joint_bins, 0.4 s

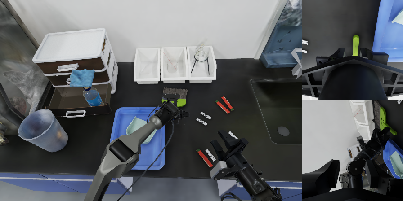R joints 16 60 -12 -17 -38 -56, 279 -174 219, 89 45 -9, -24 28 -93, 45. L joints -37 139 -119 16 51 -40, 485 -14 44, 46 -7 -89, 9 100 -3, 32. Camera -8 -4 852, 58 11 -81, 7 -99 -9

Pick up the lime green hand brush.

128 128 128 128 128 128 131 127 132 126 129 128 127 96
